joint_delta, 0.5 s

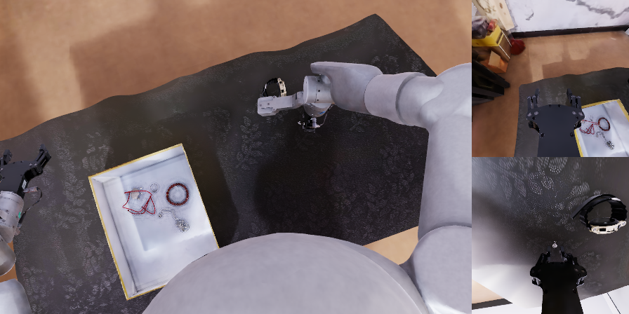R joints 63 32 -127 -59 50 27 23, 378 -290 27, 0 0 -100, 94 -34 0, 24. L joints 17 33 -12 -104 -26 39 -16, 456 365 265, 78 -15 -60, -17 -99 2, 69. Camera 142 -6 1194, 17 -6 -98, -32 -95 0

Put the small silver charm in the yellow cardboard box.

R496495499503499498500502
